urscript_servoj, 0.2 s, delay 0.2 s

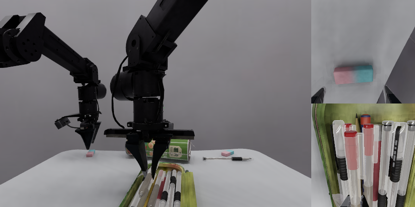R joints 48 130 94 -52 3 56, 288 12 48, 0 0 -100, -15 -99 0, 10. L joints -7 157 146 -72 0 -108, 535 227 42, 7 -1 -100, 98 17 6, 60. Camera -28 -8 190, 100 2 -3, 2 -100 -1
servoj([0.8451, 2.2625, 1.6450, -0.9117, 0.0513, 0.9824]) # right
rq_move(225) # right
servoj([-0.1281, 2.7397, 2.5497, -1.2564, -0.0016, -1.8819]) # left
rq_move(81) # left

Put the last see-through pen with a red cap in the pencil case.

servoj([0.8441, 2.2792, 1.6353, -0.8850, 0.0513, 0.9810]) # right
rq_move(185) # right
